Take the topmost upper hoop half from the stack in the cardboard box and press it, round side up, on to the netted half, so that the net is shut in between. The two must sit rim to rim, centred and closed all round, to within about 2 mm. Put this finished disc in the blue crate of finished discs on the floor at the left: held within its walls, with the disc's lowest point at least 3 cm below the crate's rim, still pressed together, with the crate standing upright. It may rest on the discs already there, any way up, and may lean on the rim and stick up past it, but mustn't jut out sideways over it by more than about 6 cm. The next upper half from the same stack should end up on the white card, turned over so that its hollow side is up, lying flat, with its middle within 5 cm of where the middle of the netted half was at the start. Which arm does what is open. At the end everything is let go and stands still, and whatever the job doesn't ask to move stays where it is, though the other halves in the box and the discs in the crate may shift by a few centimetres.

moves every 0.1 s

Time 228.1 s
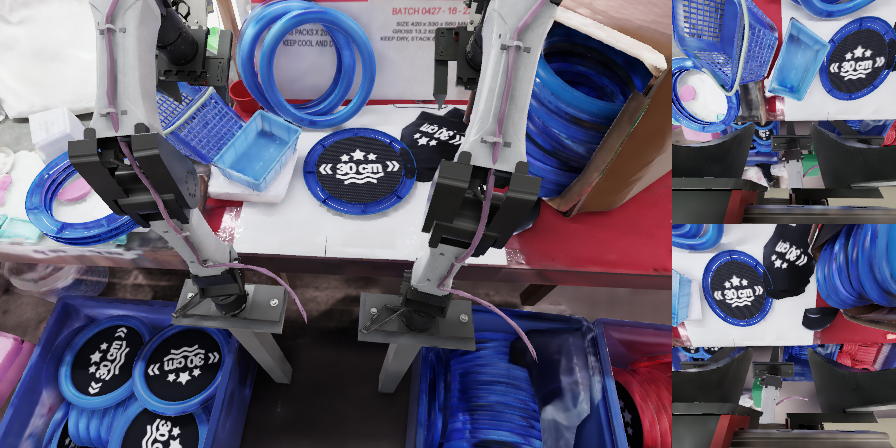C557 R554610385506588548600499490087 L437615400502589545600502491087

R505501501500498498500
R510502503499496496500
R521504507499491492500
R531506510498487488500
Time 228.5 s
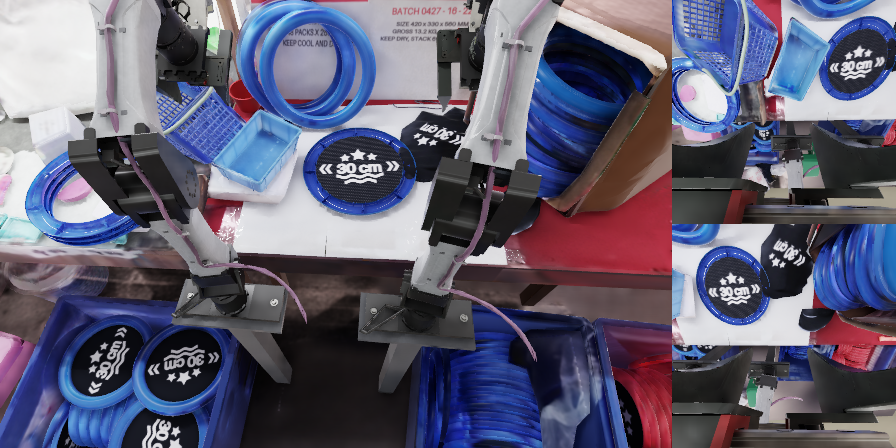C557 R558611385507588547600495495087 L437615400502589545600502491087

R539507513498483485500
R542507514498481483500
R544506515498479482495
R544506514497478482495
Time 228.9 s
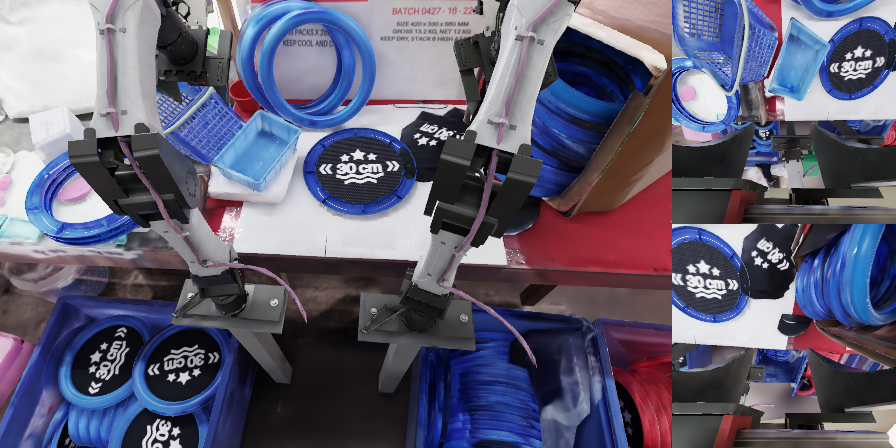C557 R570614389513588547597480511084 L437615400502589545600502491087

R544507514496478481494
R545506514497478481500
R544505514497478481500
R544507513496478481500
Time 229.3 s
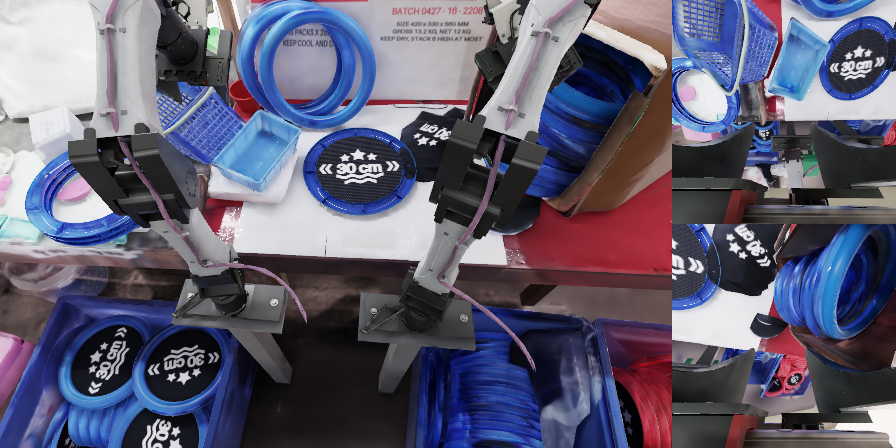C557 R584615393520585548588463530080 L437615400502589545600502491087

R544510513495478482500
R542512512495479483500
R529511508495484488500
R523511509495487491500
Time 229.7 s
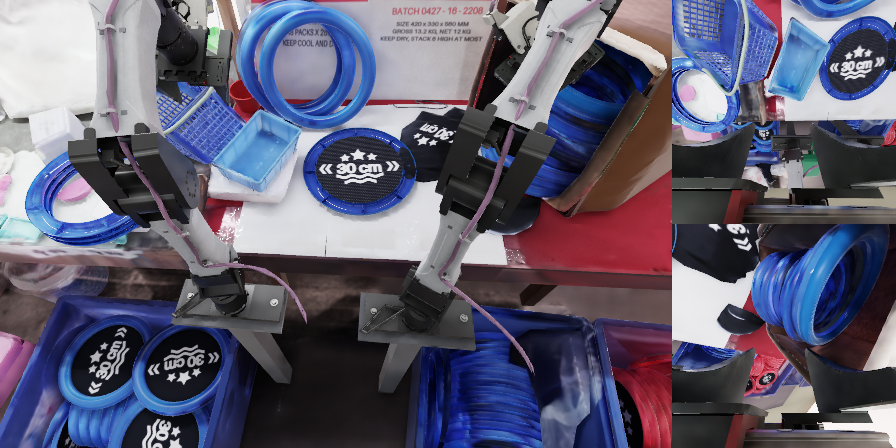C557 R596617396525584549574451546080 L437615400502589545600502491087

R521510511497489493500
R522510512497491494500
R519509510498492495500
R515505510499493496500
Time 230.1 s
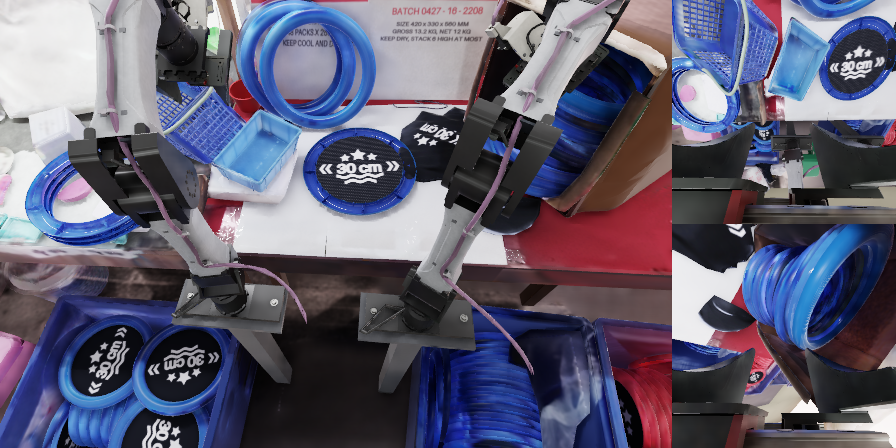C557 R602620399526584548567449553080 L437615400502589545600502491087

R510501508501495497500
R508501508501496498500
R508500509501496498500
R510502509501497499500
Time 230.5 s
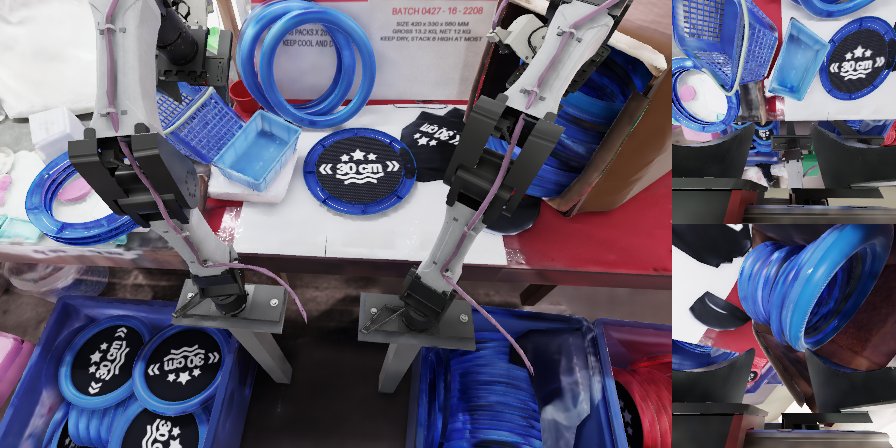C557 R604621400527584548564448557080 L437615400502589545600502491087

R511501510502497499500
R511499510502497498500
R508497508502497499500
R505497507503498499500
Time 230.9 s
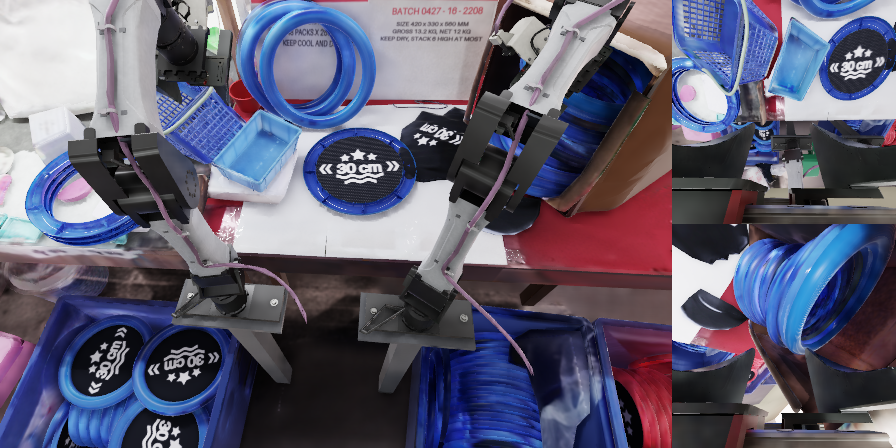C557 R607622401527584548562447558080 L437615400502589545600502491087

R504497506
R502497505
R501499503
R501499503
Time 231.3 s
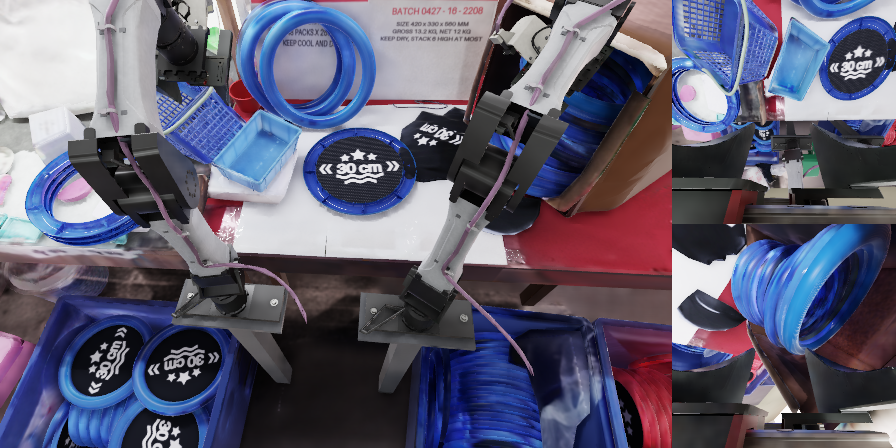C557 R607622402527583549561446558080 L437615400502589545600502491087

R501499503
hold
hold
hold
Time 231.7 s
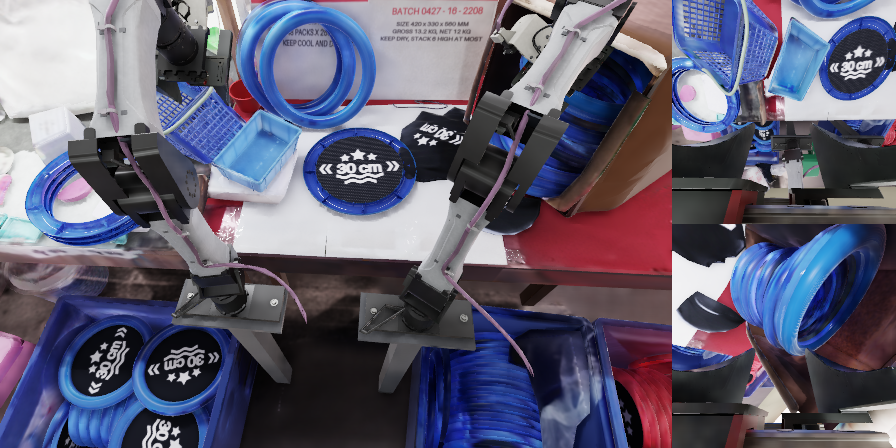C557 R607621403526582550561446557080 L437615400502589545600502491087

hold
hold
R505504503
R508507505
R513515509499500499500
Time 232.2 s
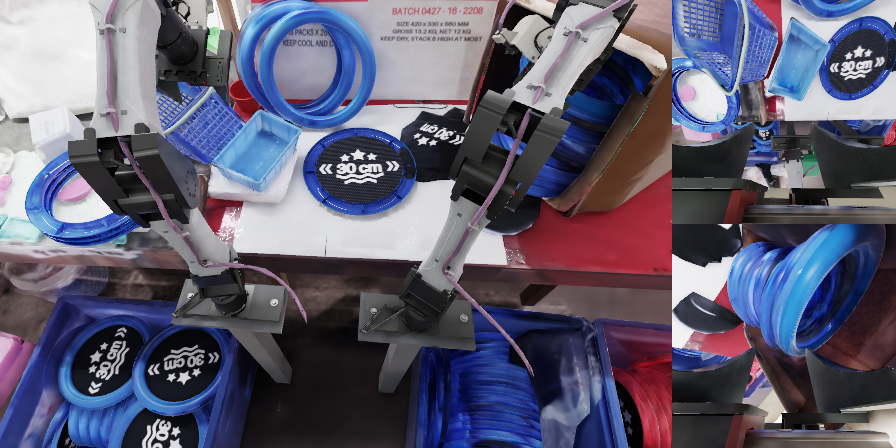C557 R609622404527582551561445557080 L437615399502589545600502491087

R516520511
R512524510
R508527506
R502525502497500501500
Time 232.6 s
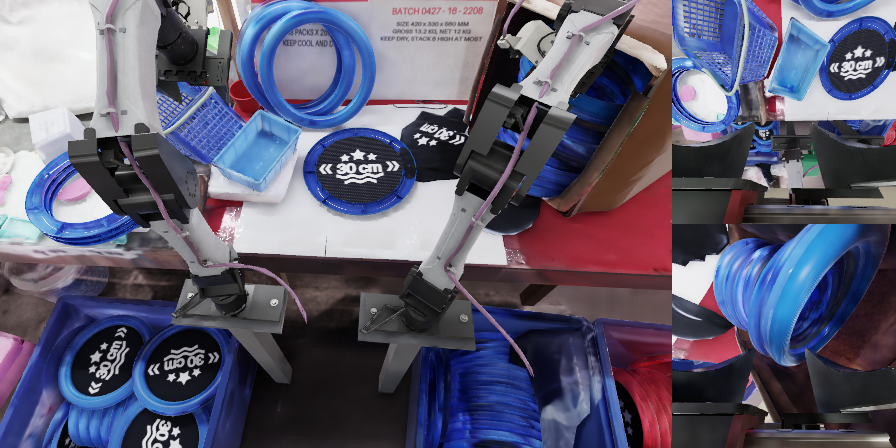C557 R614627408529580552560442556080 L437615399502589545600502491087

R499522500497500501500
R494517495497500501500
R491511492497500501500
R487505488
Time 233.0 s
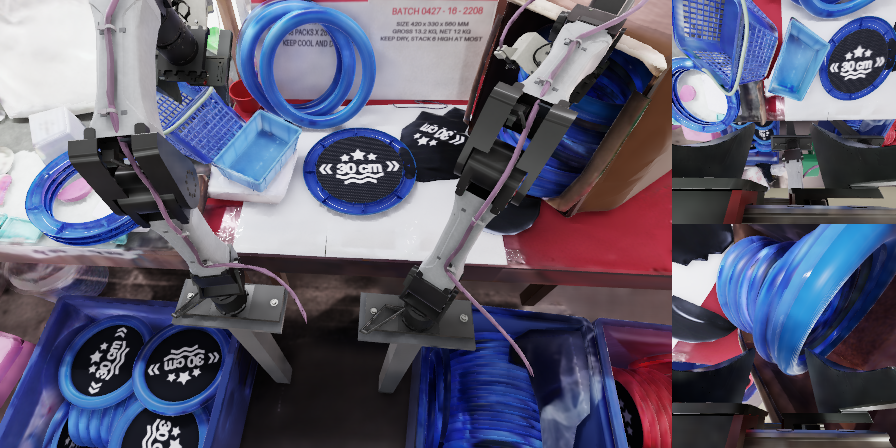C557 R614633408527582550561445557080 L437615399502589545600502491087

R485498487
R487493488
R491489491499501499488
R493489493497500501488
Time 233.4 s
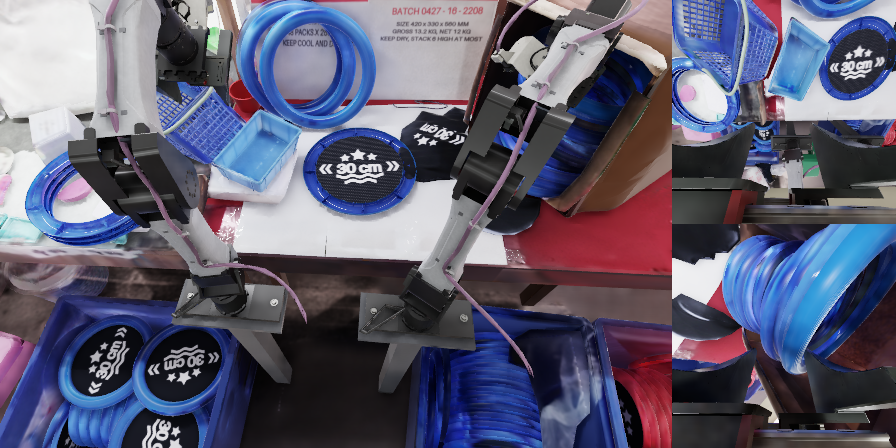C557 R612633405527583549561446558072 L437615399502589545600502491087

R496488496495500503481
R501489502494499504488
R504493506495499504487
R503497506495499504494
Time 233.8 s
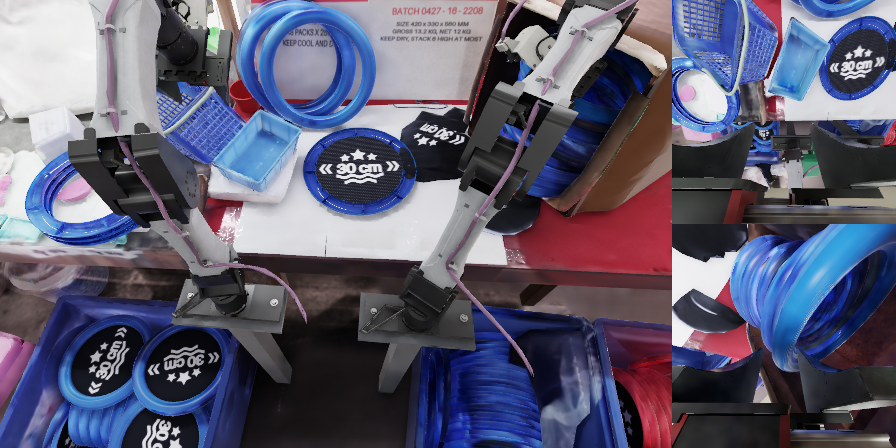C557 R612629405522587544563453561053 L437615399502589545600502491087

R500498504497499502500
R500498503
R498499500
R498500499
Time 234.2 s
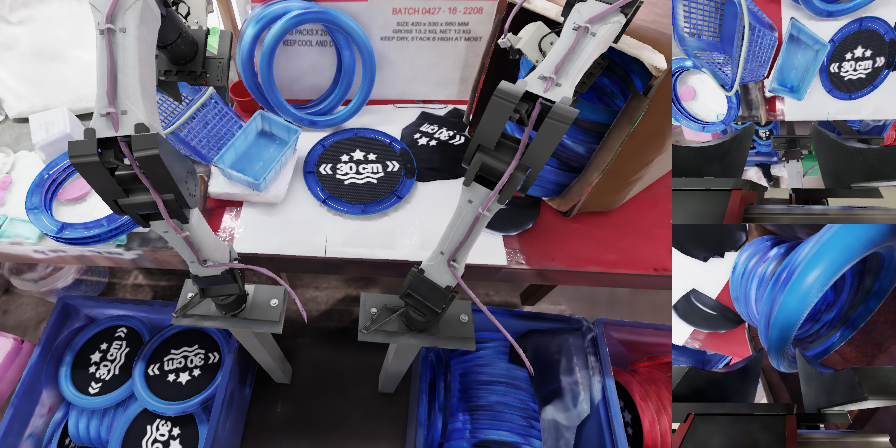C557 R612629406522588543563454562051 L437615399502589545600502491087

R497501499
R497501499
R498500500
hold
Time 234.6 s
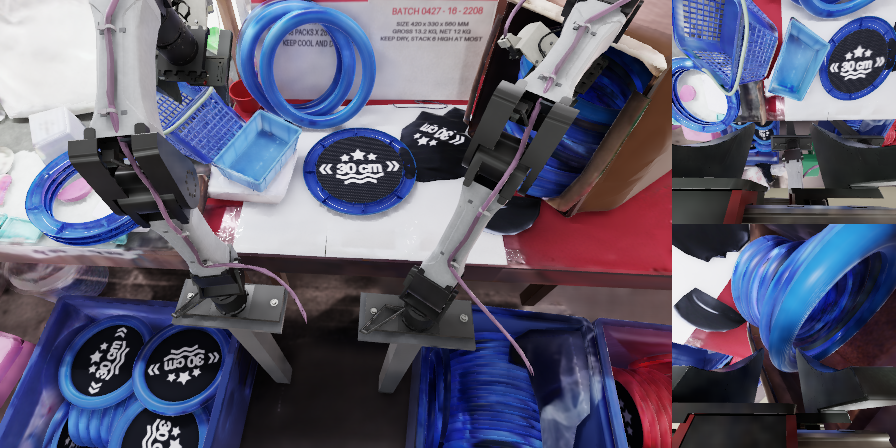C557 R612629406521588543564454562051 L437615399502589545600502491087

hold
hold
hold
R500500500500500500460
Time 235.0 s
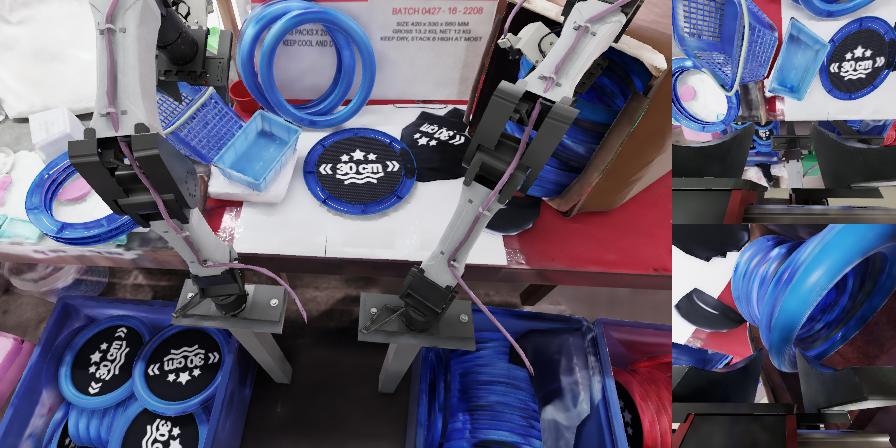C557 R612629406521588543564455563043 L437615399502589545600502491087

R500500500500500500460
R500500500500500500467
R500501499500500500468
R500501499500500500468
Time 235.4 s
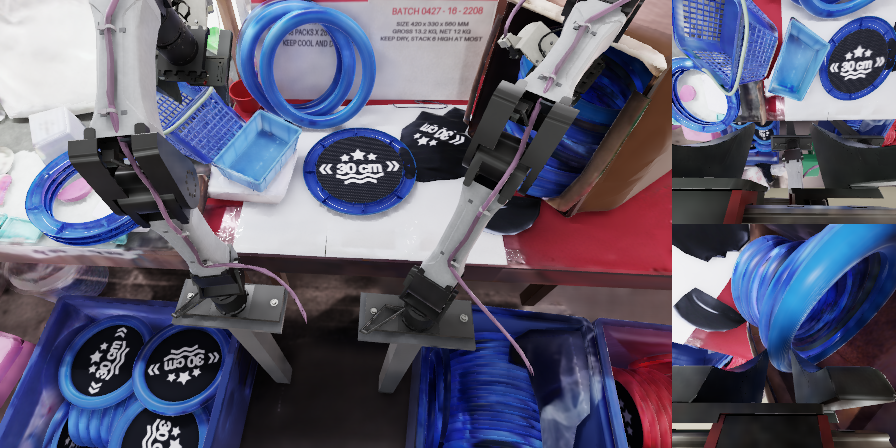C557 R612629406521588543563455563034 L437615399502589545600502491087

R499501500500500500468
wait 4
R500499498500499500490
R500497497500497500490
R495491495502495500490
R490486493503494501490
R477482488506495502490
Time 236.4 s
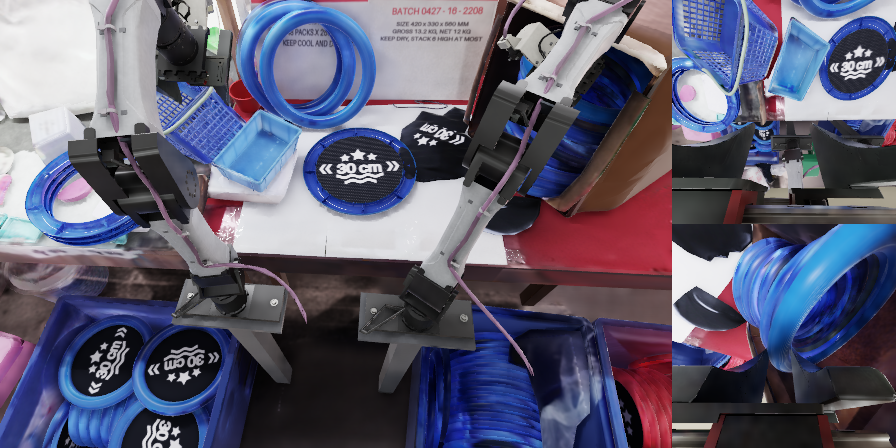C557 R611628405519588543561455565034 L437615399502589545600502491087

R465478484509496503490
R452477480510497503490
R446478478511499503490
R440481475509500502490
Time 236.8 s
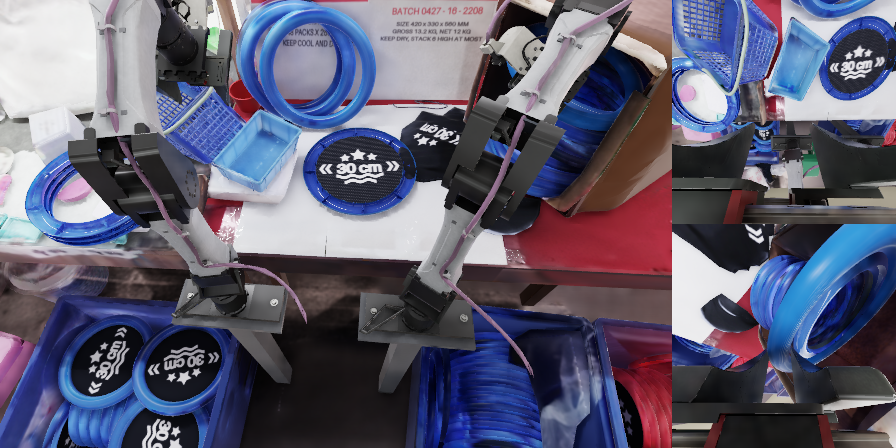C557 R598625398516585550560452564034 L437615399502589545600502491087

R437484471507500502490
R438487468505500501490
R441488466504500500490
R442490466503496499490 L503501501
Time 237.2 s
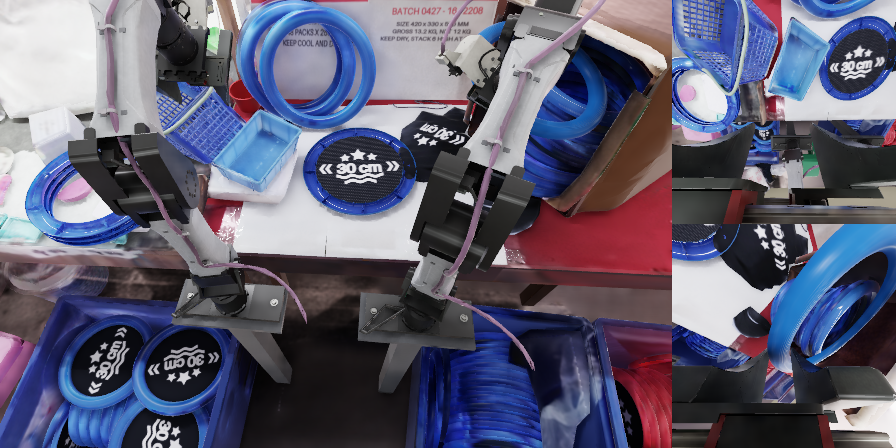C557 R576621388512583555557449564034 L437615399502589545600502491087

R442492466503493498490 L506502502500501500500
R442497470504487496490 L521506508499505500500
R442502474505482495490 L534510513498508500500
R447512478505480491490 L548515520497511500500
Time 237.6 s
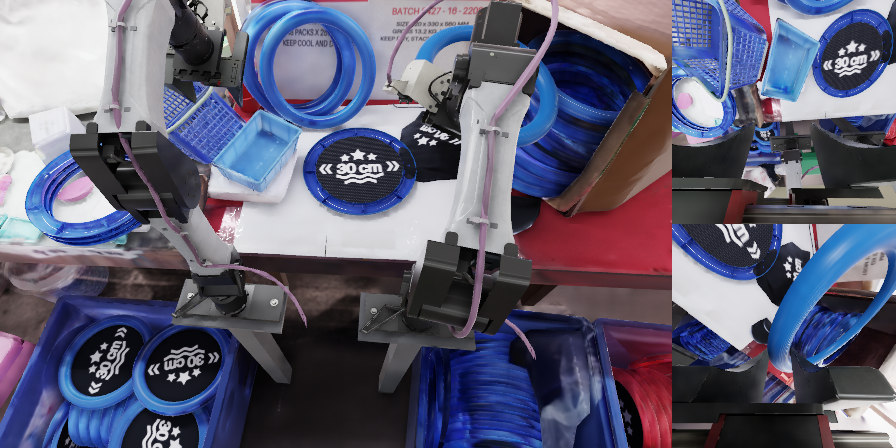C557 R554622380503580560541444572034 L445617401506590543598502483087

R452519483506479487490 L554519523497512500500
R461527487507481482490 L557520525497512500493
R469532489508483478490 L557518524497512500493
R478536491508485476490 L557516525497512499494
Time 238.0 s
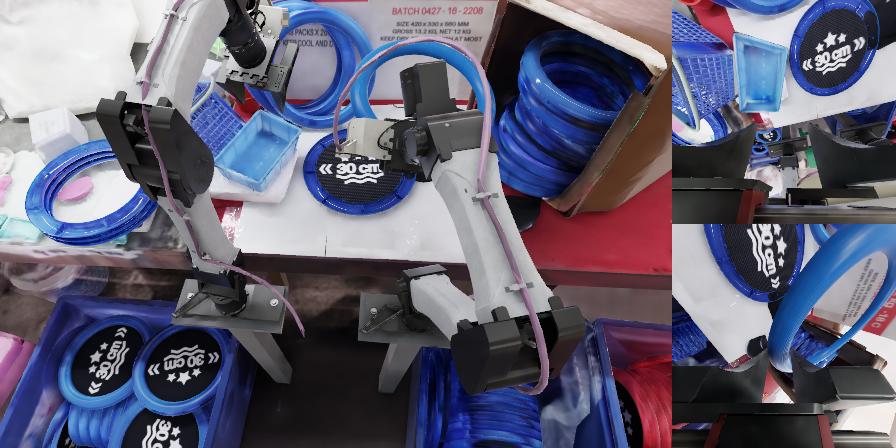C557 R535633376495575566508435575034 L465626408513593534594500465081

R484538493508487474490 L559511528500512499500
R490538496507488473490 L558508528501512498500
R493538498507488472490 L557508526501512498500
R498527500507491477490 L545505521501509498500
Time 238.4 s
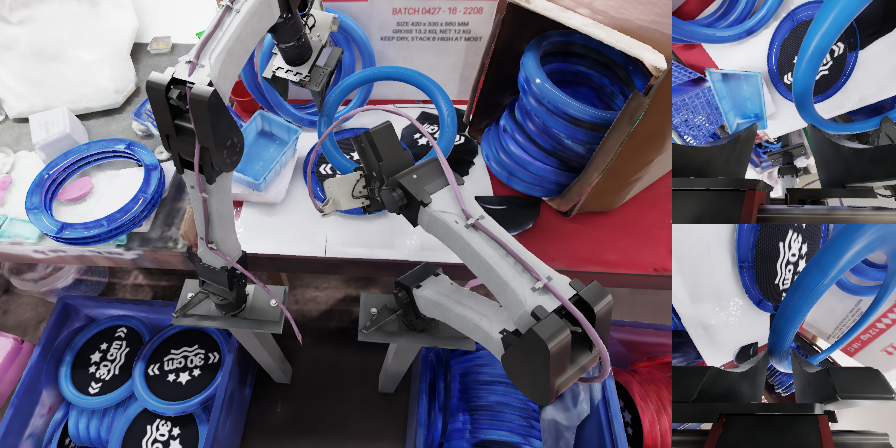C557 R527649374499573568477434571034 L483632415517594529588499452079

R501516500507494482490 L533502515501506498500
R505502502506498489490 L518497508502503498500
R506496502505501493490 L510494505502501497500
R505493503505502496490 L507493503502501498500
